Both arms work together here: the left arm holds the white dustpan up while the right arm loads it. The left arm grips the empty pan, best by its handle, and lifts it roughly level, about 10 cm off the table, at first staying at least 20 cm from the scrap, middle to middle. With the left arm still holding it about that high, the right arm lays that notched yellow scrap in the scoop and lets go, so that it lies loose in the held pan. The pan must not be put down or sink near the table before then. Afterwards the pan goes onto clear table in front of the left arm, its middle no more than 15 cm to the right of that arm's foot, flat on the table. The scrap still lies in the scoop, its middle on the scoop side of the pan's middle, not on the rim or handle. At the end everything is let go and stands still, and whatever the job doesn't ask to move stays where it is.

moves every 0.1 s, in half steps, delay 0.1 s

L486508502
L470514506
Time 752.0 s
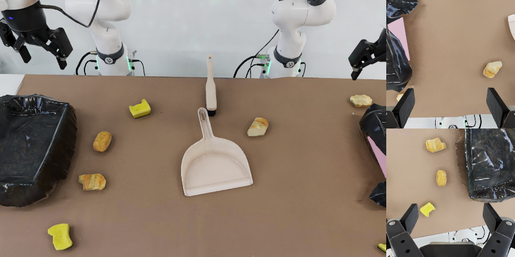C553 R411621387496600499402497521087e409582503 L610627383499600499400499505087e611584501

L430534513500496500500
L392552521
L356570530500492500500
L340578540500490500500
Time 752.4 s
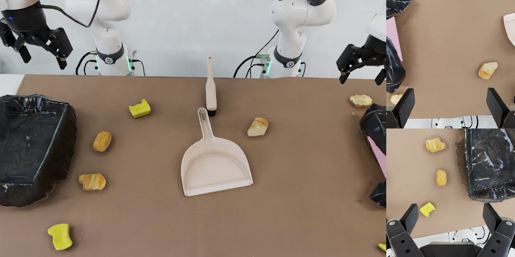C553 R411621387496600499402497521087e409582503 L594635384499600501400499504087e609584501

L339578548498488500500
L343576552498486500500
L349574554498486500500
L351574554498484500500
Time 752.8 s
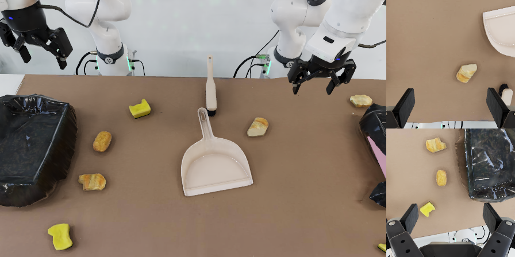C553 R411621387496600499402497521087e409582503 L569647388500600501400500499087e605584502

L351574550498484500500
L351576546498484500500
L352584540498484500500
L352590532498484500500
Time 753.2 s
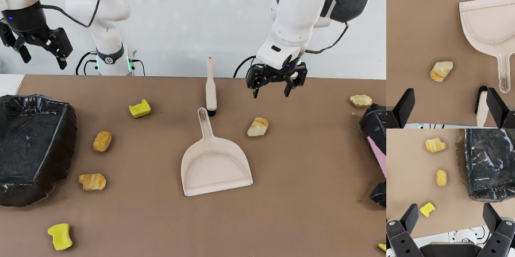C553 R411621387496600499402497521087e409582503 L545658395499600501400499492087e602585501

L358602528498486498500
L364610524498486496500
L374620521498488496500
L382624519498488496500
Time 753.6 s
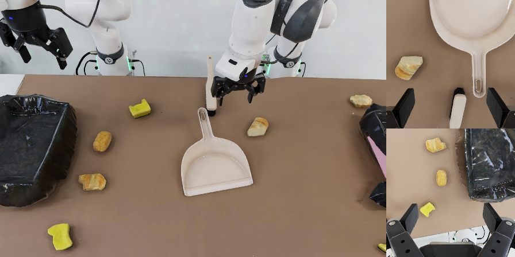C553 R411621387496600499402497521087e409582503 L526671399499600501401499486087e597587495

L404618513498490496500
L422608509498492496500
L450580505498494498500
L468554500
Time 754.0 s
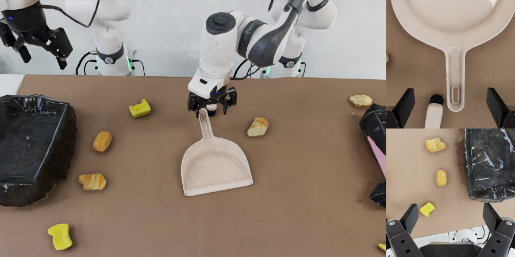C553 R411621387496600499402497521087e409582503 L512690402499600503402499482087e592591487

L486524498
L494506496494498496500
L498496498494498496500
L498494498494498496500
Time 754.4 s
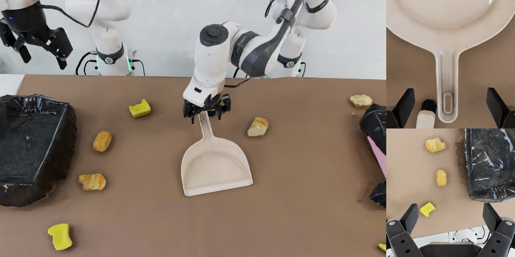C553 R411621387496600499402497521087e409582503 L511693402499600503402500482087e591593484

L498494498496498498500
L498494498
L498494500
L498496500
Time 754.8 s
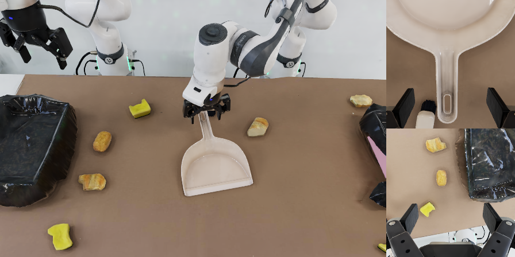C553 R411621387496600499402497521087e409582503 L511692402500600501402500481087e591593484

hold
hold
hold
hold
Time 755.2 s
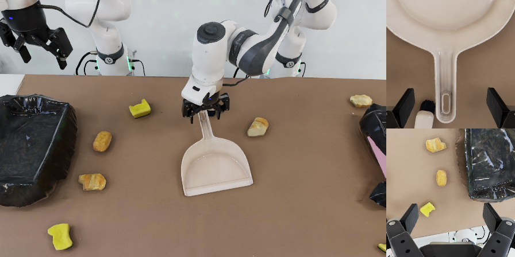C553 R411621387496600499402497521087e409582503 L510692402500600501402500481087e591592484

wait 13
L508516508
L514530516
L514554518
L512570516
L510568512
L506562506
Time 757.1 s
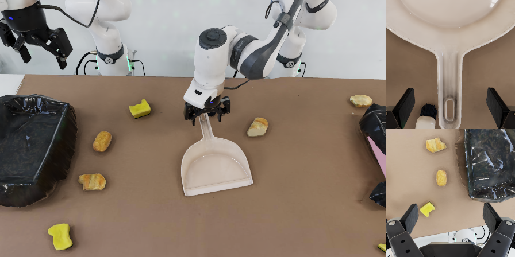C553 R411621387496600499402497521087e409582503 L512700404500600501402500481087e591592484

L500550502
L496542498
L492530496
L492522496
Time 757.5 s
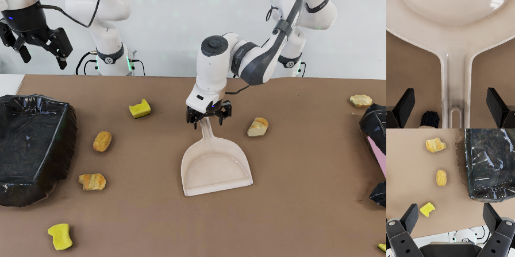C553 R411621387496600499402497521087e409582503 L513705405500600501402500481087e591593484

L492516496
L492514496
L492514496498498500460
L492514496498498500460
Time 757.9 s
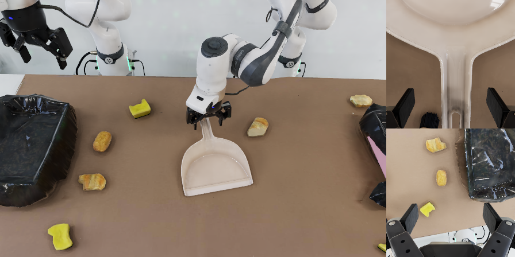C553 R411621387496600499402497521087e409582503 L513705404500600501402500481086e590593483

L492514498500500500460
L492510500500500500460
L494506500500500500460
L494500500500500500460
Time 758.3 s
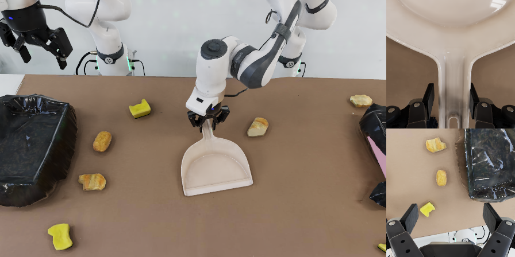C553 R411621387496600499402497521087e409582503 L513707404500600500402500481036e590593483

L496498500500500500464
L496498500500500500464
L496498500500500500464
hold
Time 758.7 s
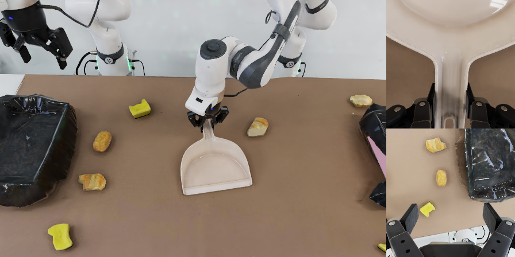C553 R411621387496600499402497521087e409582503 L513707404500600500402500481036e590594483

hold
L500498496
L500498496
R506510506 L500484496
R512518512500504500500 L500470496
R528546532500512500500 L502428498
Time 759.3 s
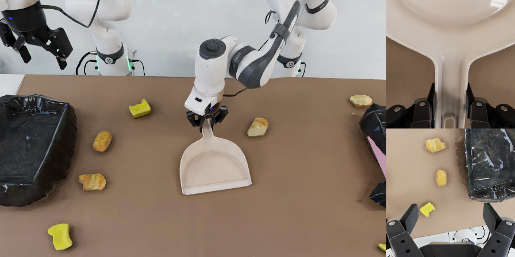C553 R411622387496600499402497521087e409582504 L512706404499600500402499481036e590593483

R543568550500518500500 L504392502
R559590573498528498500 L510364508502504498490
R567602591498534498500 L512348518502508500490
R571606603496542498500 L522372530504520502490
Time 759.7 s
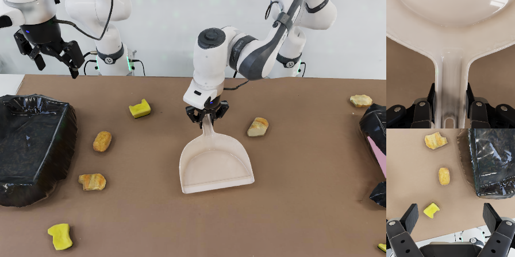C553 R418633391496600501405496532087e410581509 L512692401501600498402501480036e591592486

R571608609496546496500 L532404538506530502490
R567608607496550496500 L546444541506542502490
R563608603496552496500 L558470543506550502490
R559610597494552496500 L573490545506560502490
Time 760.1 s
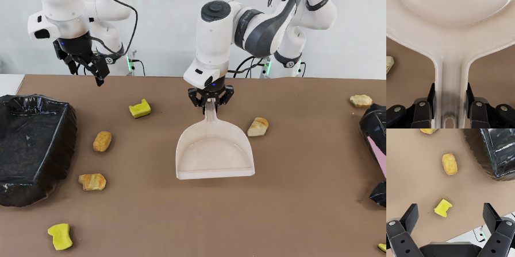C553 R430652405496600502417496556087e411580521 L516679403502600498400502501036e594588493

R559612591494552496500 L583498553506568502490
R555616587494552496500 L587500555506572502490
R551618583494552496500 L587498555504574504490
R547620577494552496500 L585496555502576504490
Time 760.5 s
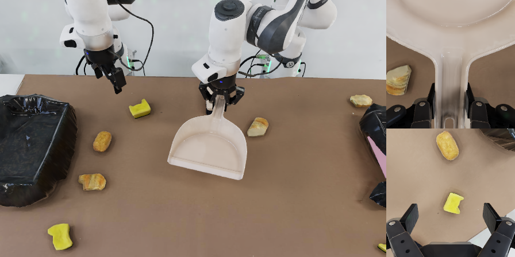C553 R439670416498600502434497575087e413580528 L526680407503600501407502537036e598586499

R543624574494550496500 L583498555500576506490
R539624566494546496500 L585498555500576506490
R535622560494542496500 L587498555500574506490
R527606550496534496500 L583498553500564506490
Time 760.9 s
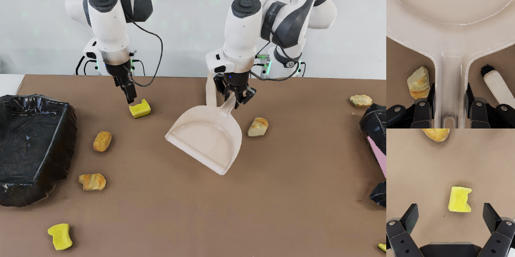C553 R445690424499600501452498588087e414581530 L537681412503600501427501569036e601583507

R520592540496528496500 L579498551500556506490
R514566526498520498500 L563498547498540506490
R512548514498514498500 L548498541498530506490
R512528506498510496500 L530498536498518508490
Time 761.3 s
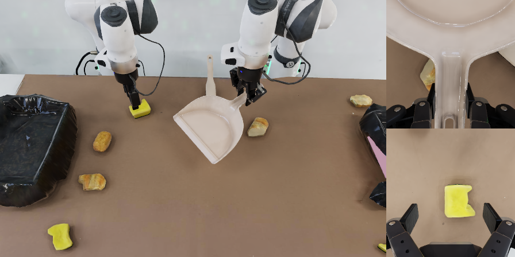C553 R446699428499600500459499591087e415581530 L544681415504600501441502581036e604582513

R510514502498506496500 L518498528500512508490
R510506502500504496500 L512498524500506508490
R508502502 L508498520500504508490
R508502502 L506496520500504508490
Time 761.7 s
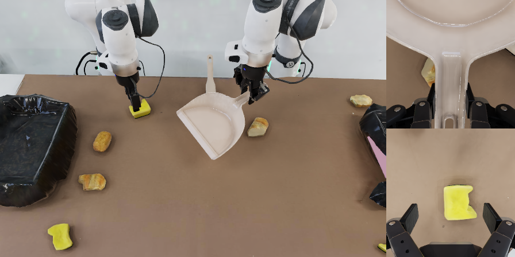C553 R446701428499600500460499592087e415581529 L546681416503600500444502583036e605582516

R508502502 L506496520500504506490
R506502502 L508496518498504504490
R504502502 L510494512
L506496508
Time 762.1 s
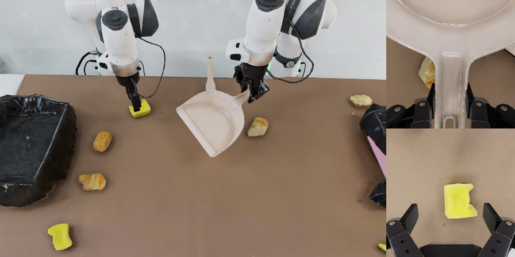C553 R447701428501600500462500592087e415581529 L547680419501600500445500584036e606582518

L504498502
hold
L496502496
L494504496
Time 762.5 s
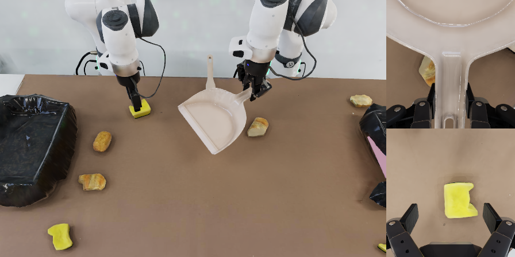C553 R448701428501600500462500592087e415581529 L547680419500600499446501584035e606582520

L494504496
L494502496
L494502496
L496502496
L496502496
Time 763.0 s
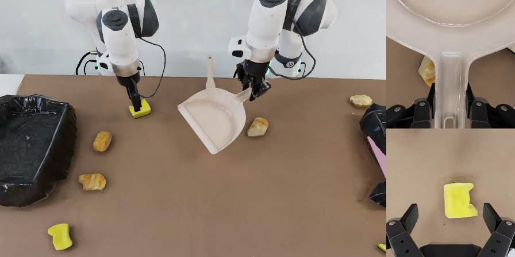C553 R448701428501600500462500592087e415581529 L547680419501600499446501584036e606582520

L496502496
L496502496
L496500496
L496498496
L498498496
hold
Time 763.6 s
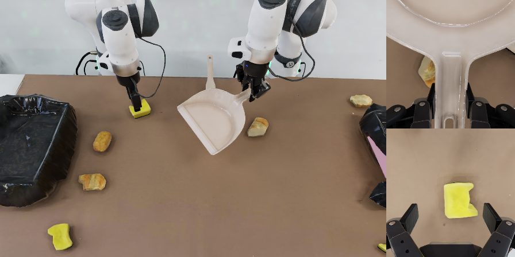C553 R448701428501600500462500592087e415581529 L547680419500600500446500584036e606582519

hold
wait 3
R504506510
R510514522
R514538530
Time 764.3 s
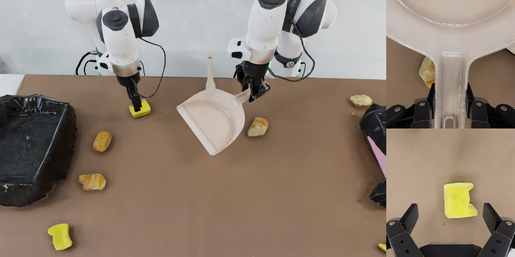C553 R448703430501600500462500592087e416581529 L547680419500600500446500584035e606582519

R516558534
R512568526
R508570518
R508562508
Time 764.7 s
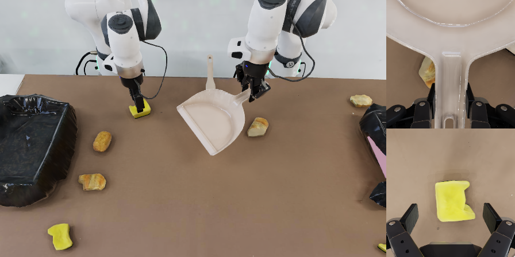C553 R449710433500600499462501592087e416581527 L547680419500600500446500584035e606582519

R508554502
R508542498
R508532498
R506520498
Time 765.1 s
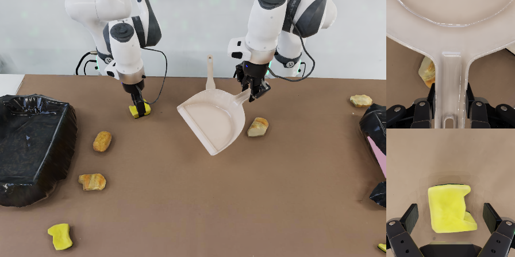C553 R449717434501600500462501593087e417581522 L547680419501600500446500584035e606582519

R504512498
R502508498
R502506498
R502504498500496502460
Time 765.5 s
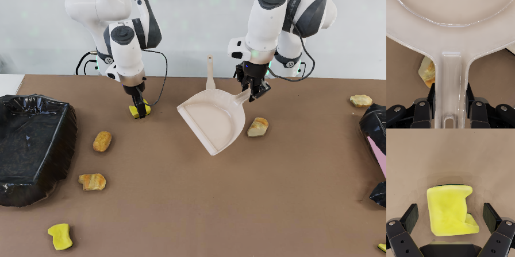C553 R450717434501600500462501593087e417581521 L547681419501600500446500584035e606582519

R502504498500498502460
R500502496500498502460
R500502496500498502460
R500500496500498502460
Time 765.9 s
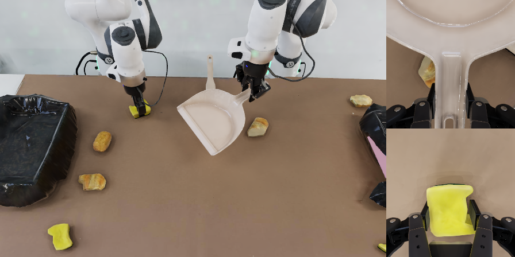C553 R450718434500600500461500592043e417581520 L547681419501600500446500584035e606582519

R500498496500498502460
R500498496500500500461
R500498498500500500461
R500498500500500500461
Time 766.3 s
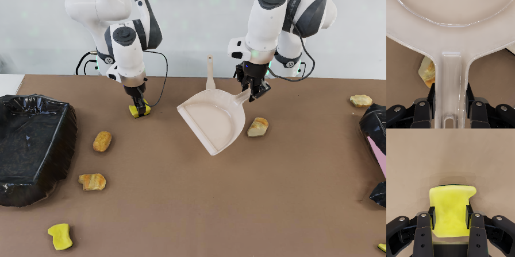C553 R450718433500600500461500592039e417581520 L547681419501600500446500584035e606582519

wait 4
R502484500
R504470498
R512428496
R516388496
R526350490
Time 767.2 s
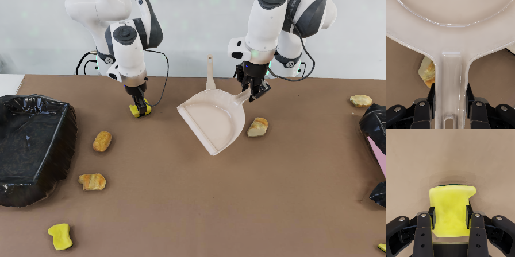C553 R452710431500600501461499592039e416581524 L547681419501600500446500584035e606582519

R536326490
R562328481
R582342475
R610378461
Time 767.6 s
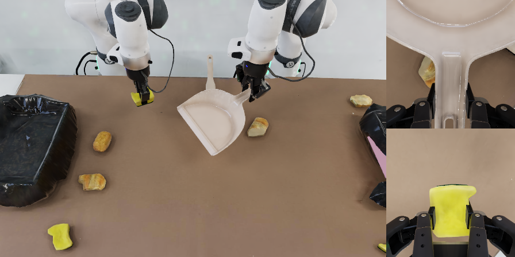C553 R459688427499600499461501592039e416581529 L547680419501600500446500584035e606582519

R627412449
R645452436
R657482426506498498490
R663500418510498498490
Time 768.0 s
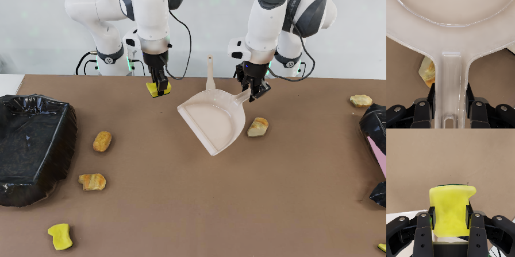C553 R477675419499600495462504592039e418581521 L547680419501600500446500584035e606582519

R665508414510498498490
R663512416510498498490
R661514420510498496490
R637532436510498496490
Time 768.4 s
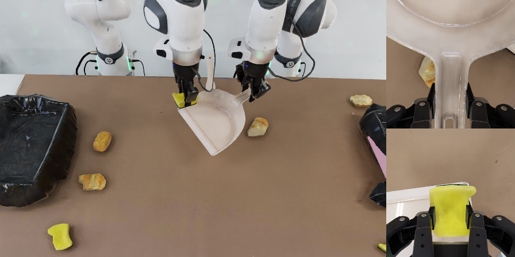C553 R499676407499600496462503592039e422585499 L547680419501600500446500584035e606582519

R611546451508498498490
R576554469506498498490
R552554483
R532542494
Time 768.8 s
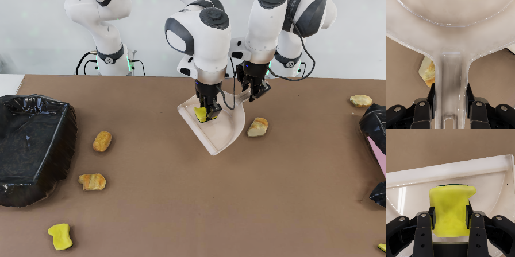C553 R513686400500600500462500593039e427593482 L547680419501600500446501584035e606582519

R522530498
R516518500
R514512502
R512506502
